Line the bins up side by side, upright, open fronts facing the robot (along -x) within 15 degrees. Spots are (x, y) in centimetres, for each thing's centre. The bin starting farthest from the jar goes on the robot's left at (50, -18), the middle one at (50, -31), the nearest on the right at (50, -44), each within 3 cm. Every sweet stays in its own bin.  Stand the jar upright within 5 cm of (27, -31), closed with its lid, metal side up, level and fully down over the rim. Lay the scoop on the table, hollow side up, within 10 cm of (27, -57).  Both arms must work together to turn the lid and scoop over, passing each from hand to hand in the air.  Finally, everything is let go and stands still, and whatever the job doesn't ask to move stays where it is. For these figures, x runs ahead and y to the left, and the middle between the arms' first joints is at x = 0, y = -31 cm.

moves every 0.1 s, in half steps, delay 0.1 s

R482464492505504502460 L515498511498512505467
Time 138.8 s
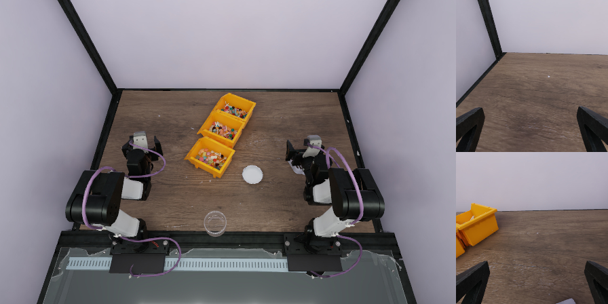C560 R568708379486514598599505514081 L413707380481521596598506518083

R463430484511508505460 L532496521498524510467
R430440471498516510464 L565492542495546522477
R416472463479526513489 L592486563495566531500
R407538459449538510493 L615476582495582537500
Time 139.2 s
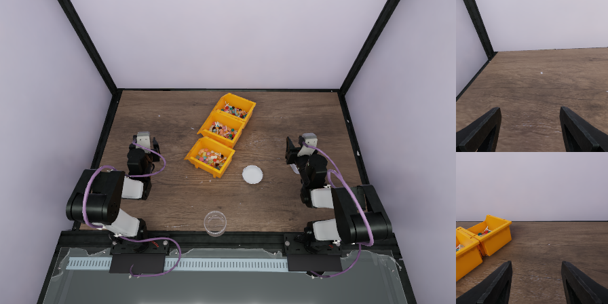C560 R555697375482508598598508517039 L419708384494524597599512504055

R410576462432550505500 L631474584495592541500
R410568462432560500500 L640480580491598544500
R415552456439566499500 L645488573490600548500
R424540455446568498500 L650498567488602547500
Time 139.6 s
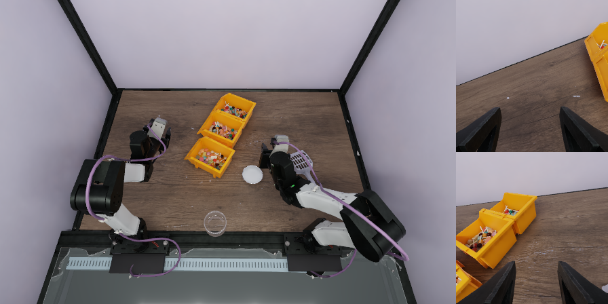C560 R530704370491538592599516503038 L435703398528528592588530464055

R432532452451566496500 L650504560485602548500
R441530454456562496500 L652510548484600545500
R442528453459558495500 L645512538483594543500
R444524453463552495500 L629514525483586538500
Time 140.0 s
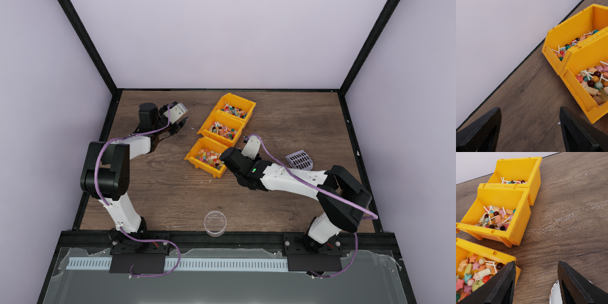C560 R510707365508559580596517478038 L456700412557541571556544430055

R443520455465548495500 L617518517482580536500
R459516460470540493500 L602520508482570531500
R472512464475532493500 L591518503481564529500
R500508470482522492500 L579518494482558525500
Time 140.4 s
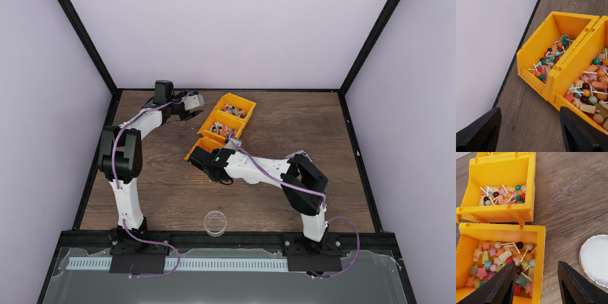C560 R496711361521571567589514457038 L473701422570555546519547414055

R518500475487514490500 L572512490482552521500
R522496481493508490500 L560512483483546519500
R516492489497506492500 L552510482483540514500
R510490493499504493500 L540508474484532511500
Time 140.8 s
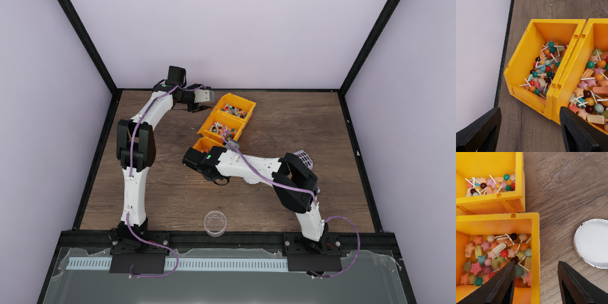C560 R497712359525573564588511453038 L480701426571562532500546411055

R506488496 L530508472484526506500
R506492496 L519506467485518504500
R506498496 L516500470489514500500
R505500498 L513498471490510498500
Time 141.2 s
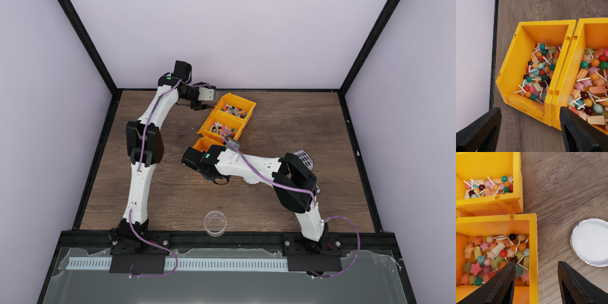C560 R498711358527573562587508452038 L482703425570567524491542410055

L515492476493510497500
R500498504 L515490480495508496500
R500496504 L516488483498508495500
R498496504 L515492487498506495500
